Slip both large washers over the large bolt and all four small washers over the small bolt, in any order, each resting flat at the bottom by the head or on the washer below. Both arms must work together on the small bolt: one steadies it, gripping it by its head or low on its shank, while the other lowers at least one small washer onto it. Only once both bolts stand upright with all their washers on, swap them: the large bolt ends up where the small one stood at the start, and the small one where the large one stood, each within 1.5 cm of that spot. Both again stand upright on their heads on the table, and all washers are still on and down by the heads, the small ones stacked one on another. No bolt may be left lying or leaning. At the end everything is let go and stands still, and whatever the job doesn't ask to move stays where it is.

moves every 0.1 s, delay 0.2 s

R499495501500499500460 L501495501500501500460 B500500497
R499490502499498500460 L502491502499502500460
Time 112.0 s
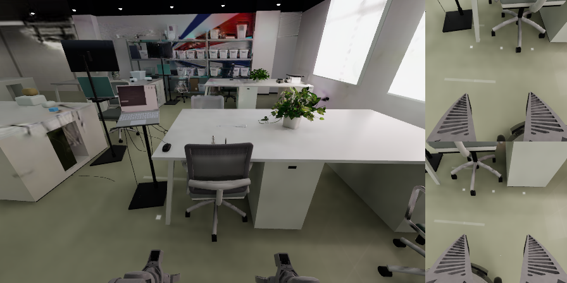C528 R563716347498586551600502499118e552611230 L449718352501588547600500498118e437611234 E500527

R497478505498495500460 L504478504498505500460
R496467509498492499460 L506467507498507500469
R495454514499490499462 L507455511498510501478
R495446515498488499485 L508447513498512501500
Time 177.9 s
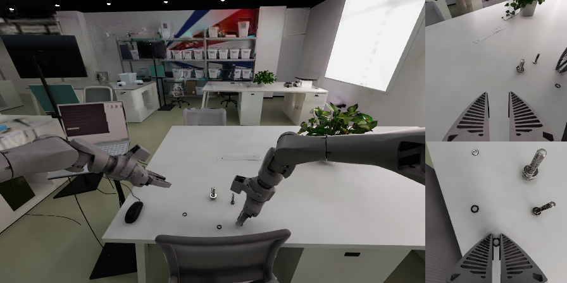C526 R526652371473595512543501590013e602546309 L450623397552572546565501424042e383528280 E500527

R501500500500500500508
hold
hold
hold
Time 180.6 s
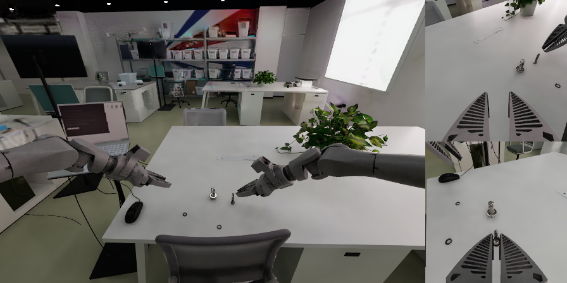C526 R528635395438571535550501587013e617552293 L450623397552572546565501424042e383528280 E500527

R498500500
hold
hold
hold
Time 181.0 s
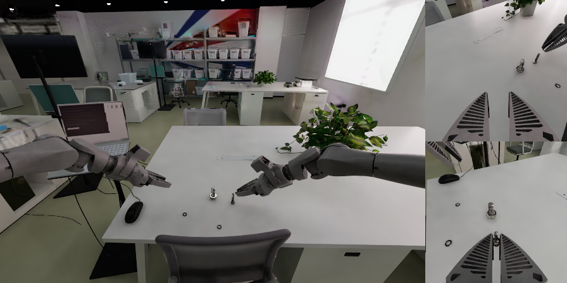C526 R527635395438570535550501587013e616553294 L450623397552572546565501424042e383528280 E500527

R497501502
R494502503
R493503504
R494503504
R495502504
R495502504
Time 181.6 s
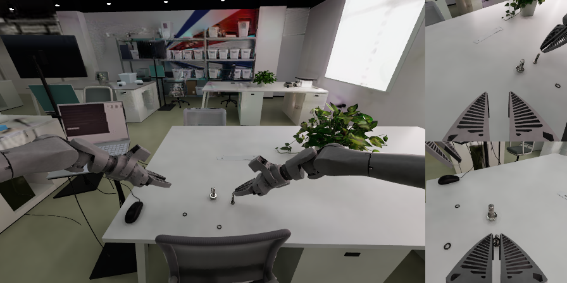C526 R525635396438570535550501587013e615553295 L450623397552572546565501424042e383528280 E500527

R496503503
R496503502
R497503502
R498503502
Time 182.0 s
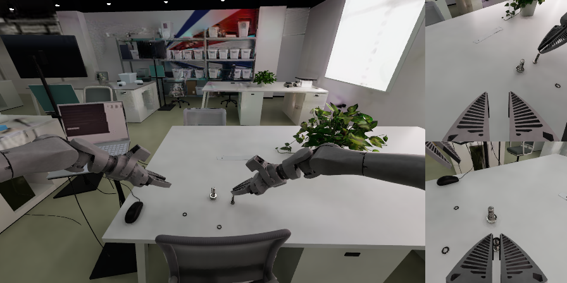C526 R523636398438570535550501587013e614554297 L450623397552572546565501424042e383528280 E500527

R499503502
R498502502
R499502501
R501502501
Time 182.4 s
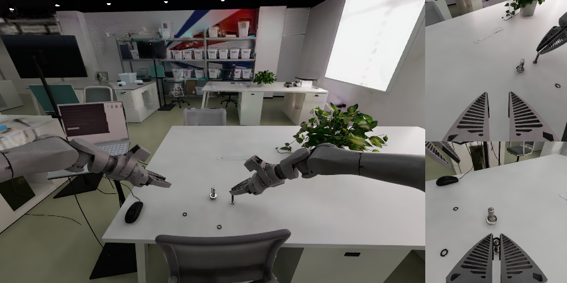C526 R521636398438570535550501587013e612554298 L450623397552572546565501424042e383528280 E500527

R502502500
R502502500
R502502500
R501501499
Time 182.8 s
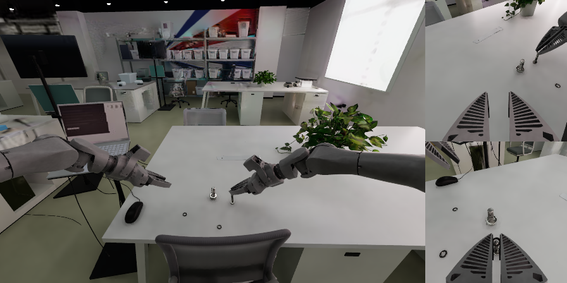C526 R521636399438570535550501587013e612554298 L450623397552572546565501424042e383528280 E500527

R501501499
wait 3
R500500500499500498500
R500501500497500496500
R498499501496500494500
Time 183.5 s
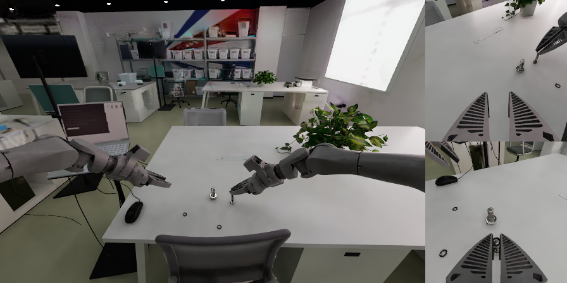C526 R521637399438571535550501587013e612554299 L450623397552572546565501424042e383528280 E500527

R499500502496500492500
R499500502496500492500
R499500502496500491500
R499500502495500491500
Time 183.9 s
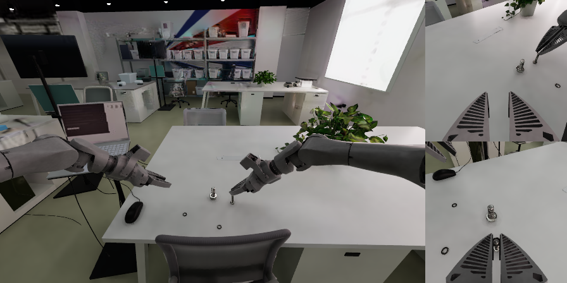C526 R521637398445577531550501587013e608551303 L450623397552572546565501424042e383528280 E500527

R499500501495499491500
R499501501496499491500
R499501501496500492500
R500501502496500493500
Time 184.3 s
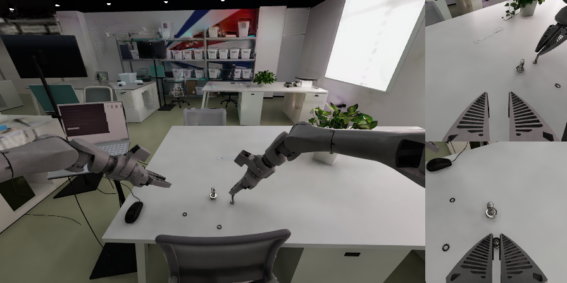C526 R521637399454585525550501586013e601548310 L450623397552572546565501424042e383528280 E500527

R500501501497500493500
R501503502498499494500
R501504502498499495500
R502505502499500496500
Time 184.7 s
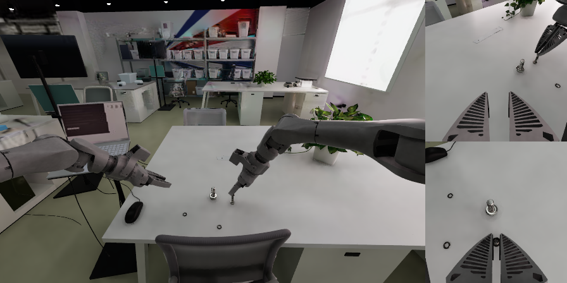C526 R520638399461590521551502586013e594545314 L450623397552572546565501424042e383528280 E500527

R501506501
R503510501500500498500
R503513500499500498500
R501514500499500498500
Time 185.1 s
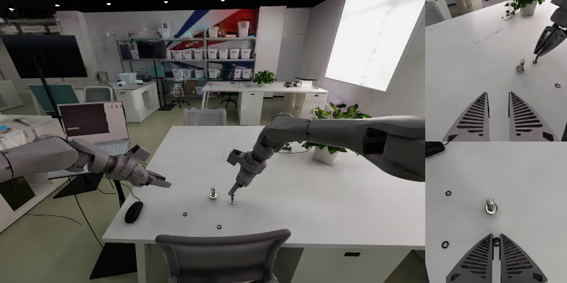C526 R520640399465592519550501586013e589545316 L450623397552572546565501424042e383528280 E500527

R500513500499500498500
R501511499
R501508499
R502505500500499499522
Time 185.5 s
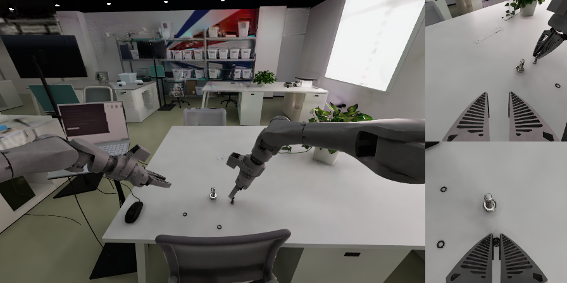C526 R520644399467593518551501586013e587546317 L450623397552572546565501424042e383528280 E500527

R502503500500499499522
R501502500500500499514
hold
R501501501
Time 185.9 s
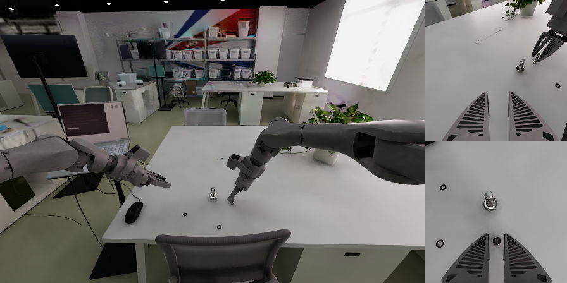C526 R520645399467593518550501586031e587547317 L450623397552572546565501424042e383528280 E500527

hold
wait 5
R500496500
R500490500
R500477501
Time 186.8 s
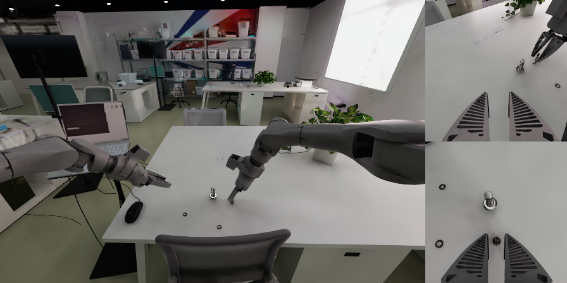C526 R521645399468593518550501586033e586547317 L450623397552572546565501424042e383528280 E500527

R500466501
R498464499500499501500
R497467496500498500500
R492482486500495500500
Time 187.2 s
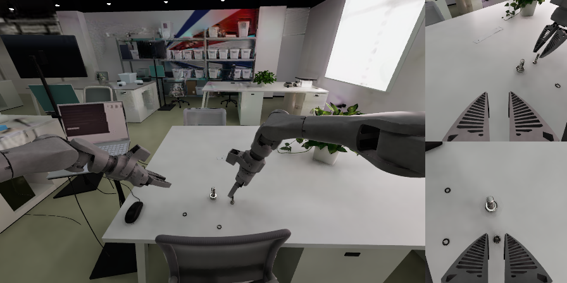C526 R521639398469593518550500587033e587543317 L450623397552572546565501424042e383528280 E500527

R488494478499493500500
R484508468499491499500
R482516462499489498500
R481520458499487498500
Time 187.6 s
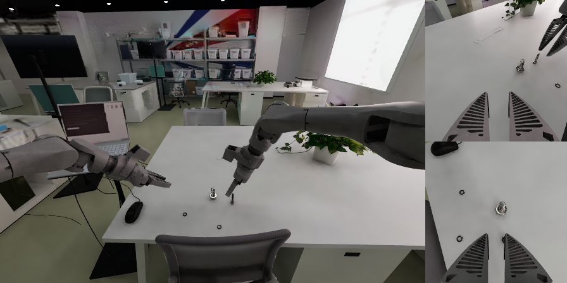C526 R516632392468594515542500591033e589539317 L450623397552572546565501424042e383528280 E500527

R481521457499487498500e502514497
R482520462499489499495e500515497
R485521464498491499495
R491522476499493498495
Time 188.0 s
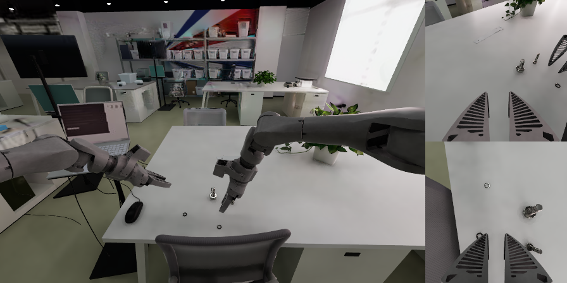C526 R508639376469595509526500597033e590542317 L450623397552572546565501424042e383528280 E500527

R492522484499495499495
R493516491499497500495
R496510497
R498505499
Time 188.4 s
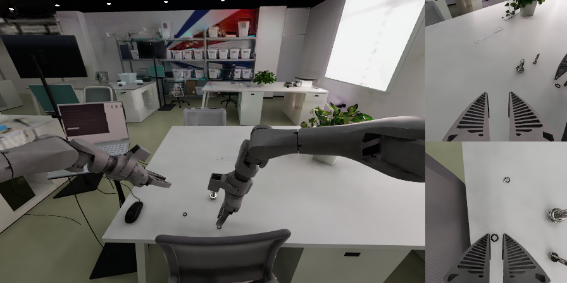C526 R505647368471596505518501598024e589545316 L450623397552572546565501424042e383528280 E500527

R498504498
R498502498
R498502498
R498501499
